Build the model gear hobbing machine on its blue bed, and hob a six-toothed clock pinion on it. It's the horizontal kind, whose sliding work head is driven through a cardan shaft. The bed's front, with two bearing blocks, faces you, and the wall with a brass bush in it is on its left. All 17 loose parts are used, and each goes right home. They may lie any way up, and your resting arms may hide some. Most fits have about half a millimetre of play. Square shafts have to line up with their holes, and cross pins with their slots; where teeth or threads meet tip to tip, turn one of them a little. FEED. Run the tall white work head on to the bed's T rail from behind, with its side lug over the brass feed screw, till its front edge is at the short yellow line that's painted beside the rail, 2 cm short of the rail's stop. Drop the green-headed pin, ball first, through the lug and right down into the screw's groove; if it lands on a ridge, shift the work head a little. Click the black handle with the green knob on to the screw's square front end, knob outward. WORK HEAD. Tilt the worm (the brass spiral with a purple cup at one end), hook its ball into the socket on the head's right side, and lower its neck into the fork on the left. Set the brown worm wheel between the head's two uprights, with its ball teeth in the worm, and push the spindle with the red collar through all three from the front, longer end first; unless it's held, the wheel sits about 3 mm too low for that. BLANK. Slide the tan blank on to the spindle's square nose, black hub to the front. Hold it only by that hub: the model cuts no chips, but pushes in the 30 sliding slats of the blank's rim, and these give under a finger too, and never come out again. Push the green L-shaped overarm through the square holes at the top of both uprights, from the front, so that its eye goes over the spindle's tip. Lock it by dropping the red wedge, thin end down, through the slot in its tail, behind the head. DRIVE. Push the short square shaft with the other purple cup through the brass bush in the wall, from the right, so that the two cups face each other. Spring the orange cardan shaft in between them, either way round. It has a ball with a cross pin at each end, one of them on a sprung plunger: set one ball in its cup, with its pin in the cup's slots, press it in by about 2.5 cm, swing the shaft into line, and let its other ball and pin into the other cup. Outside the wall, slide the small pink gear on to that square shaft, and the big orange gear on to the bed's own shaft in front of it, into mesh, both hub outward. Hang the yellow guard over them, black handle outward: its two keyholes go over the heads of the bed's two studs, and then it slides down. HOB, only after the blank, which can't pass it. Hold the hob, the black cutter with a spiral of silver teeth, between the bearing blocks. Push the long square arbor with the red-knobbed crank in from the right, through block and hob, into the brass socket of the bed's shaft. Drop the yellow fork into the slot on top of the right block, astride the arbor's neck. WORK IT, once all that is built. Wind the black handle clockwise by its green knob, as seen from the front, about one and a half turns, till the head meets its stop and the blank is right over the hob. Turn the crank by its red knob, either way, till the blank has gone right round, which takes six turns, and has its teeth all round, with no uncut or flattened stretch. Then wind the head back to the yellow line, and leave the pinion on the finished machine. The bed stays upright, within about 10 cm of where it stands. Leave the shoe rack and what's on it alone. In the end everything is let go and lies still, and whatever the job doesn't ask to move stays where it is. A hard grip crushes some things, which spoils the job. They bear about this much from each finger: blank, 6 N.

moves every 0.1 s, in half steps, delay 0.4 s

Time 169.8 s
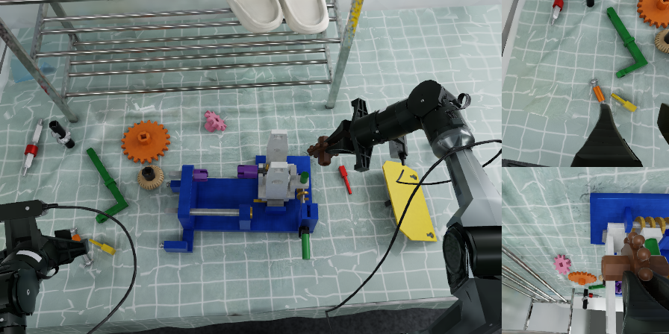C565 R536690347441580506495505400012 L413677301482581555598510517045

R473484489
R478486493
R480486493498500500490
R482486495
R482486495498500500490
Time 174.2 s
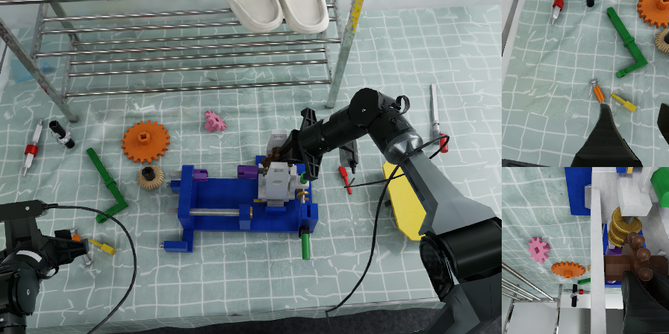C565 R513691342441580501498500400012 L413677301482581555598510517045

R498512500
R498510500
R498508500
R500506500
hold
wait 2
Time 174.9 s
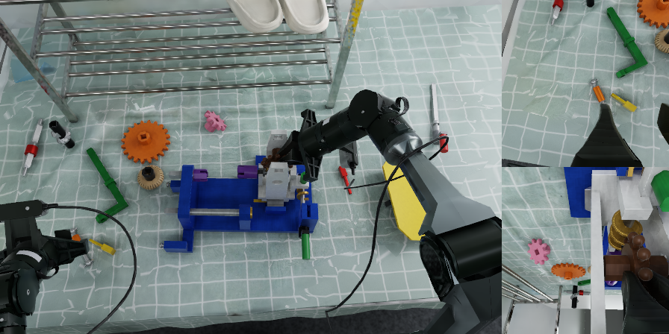C565 R513692342441581501498500400012 L413677301482581555598510517045

hold
R498500502
hold
hold
hold
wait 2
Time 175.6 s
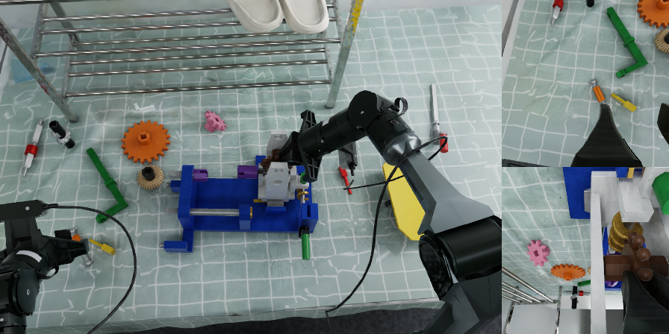C565 R513693342441580501498499400012 L413677301482581555598510517045

L508504530498510496496
L517508559496522492500
L520506569497526490500
L514508581499526490500
L505510586501526488500
L502512584503524488500
L491514586507522490500
L483516585507518490500
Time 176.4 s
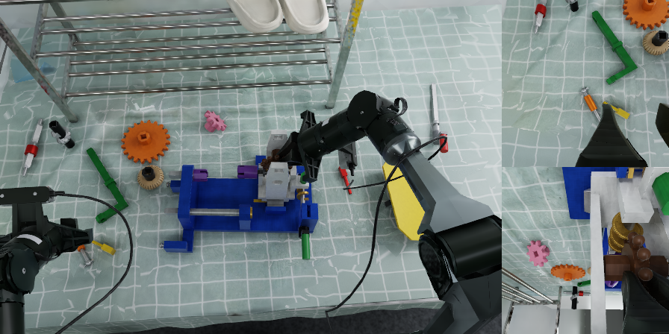C565 R513693342441580501498499400012 L415679308491583555600507506042

L480514583509516490500
L470516581510512493500
L464520580512510495500
L460520576512508495500
L452524570512506497500
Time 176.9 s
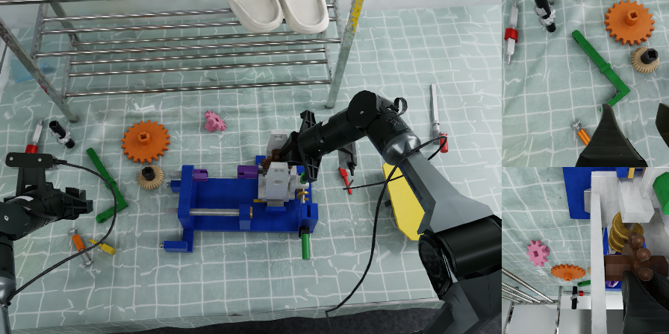C565 R513693342441580501498499400012 L414684325506583555600498491042

L446526567512502497500
L447526561512502499500
L441530557512500499500
L437532553512498501500
L437532549510496501500
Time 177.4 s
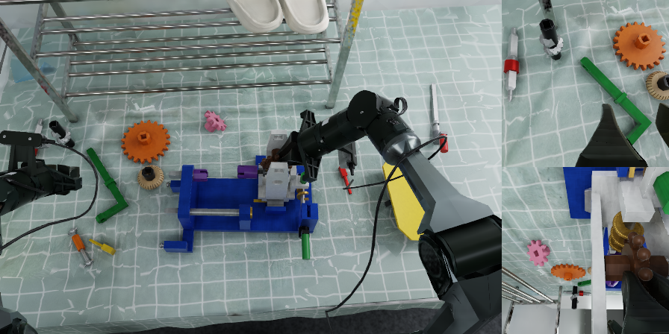C565 R513693342441580501498499400012 L406689339513579560599495485042

L436536543510496503500
L432540538508496502500
L436538533508496502500
L436540527508494502500
L437542523508494502500
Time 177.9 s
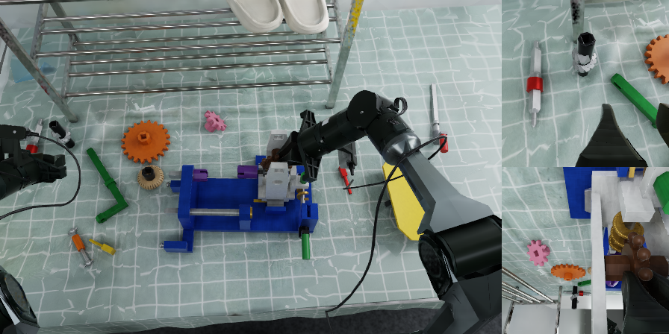C565 R513693342441580501498499400012 L394697349512575565599496486042

L441540521506494502500
L461524516
L469520512504498502500
L471518510
L469520510504498502500
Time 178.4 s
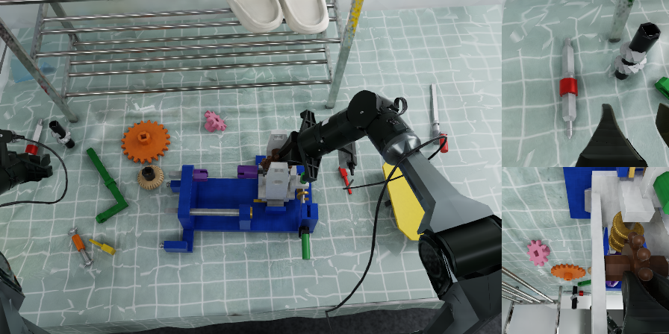C565 R513693342441580501498499400012 L381706354507572569600499490042

L472518508
L476514509502496500500
L480510507
L482508507502498500500
L484508507
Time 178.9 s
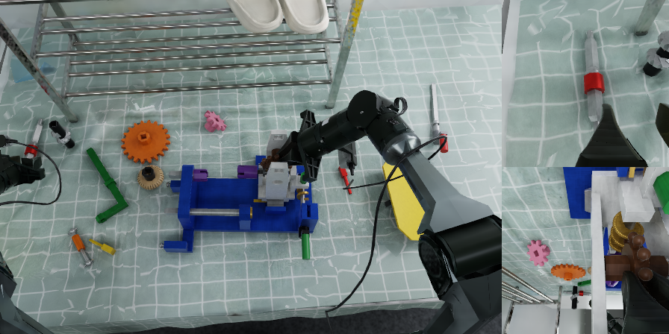C565 R513693342441580501498499400012 L374712355504572570600501493042

L484508507504498500500
L486508507
L492504508
L496502506
L498500506
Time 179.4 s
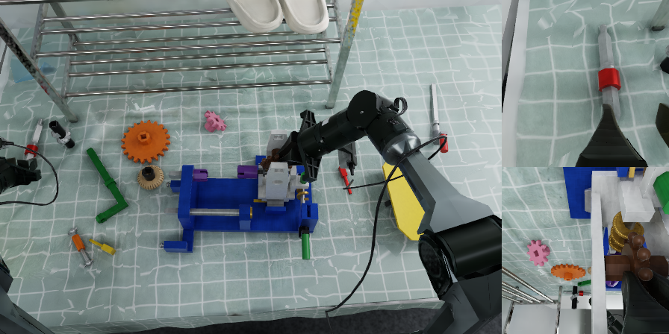C565 R513693342441580501498499400012 L370714355502572570600502495042

L498500506
L498500506
L498500506
L500498504
L502498504
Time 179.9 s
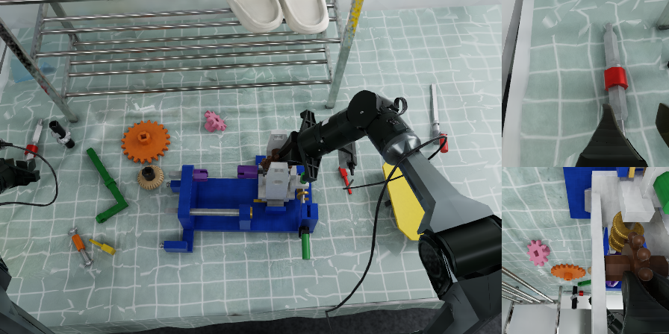C565 R513693342441580501498499400012 L369715355501571570600503496042

L504498502
L504498502
L504500500
hold
hold
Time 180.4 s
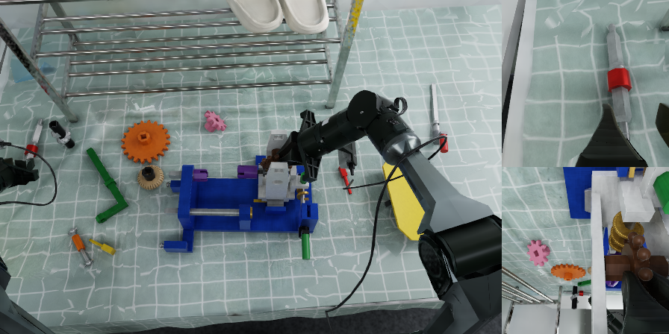C565 R513693342441580501498499400012 L368715356501571571600503496042

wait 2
L503510516502500498500
L504518534504500496500
L504514530
L504516530
L504516530
